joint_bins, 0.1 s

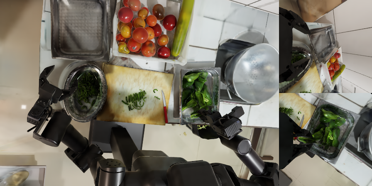R joints 53 -73 -37 -154 -156 -15 -88, 226 -299 260, 0 0 -100, -81 -59 0, 25. L joints 4 8 48 -129 -30 47 -91, 370 443 272, 75 -32 -59, -38 -92 2, 103. Camera 385 339 1195, -8 -26 -96, 14 -96 25

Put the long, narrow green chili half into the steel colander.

128 129 127 129 128 129 128 49 128 128 128 128 128 128 128 255
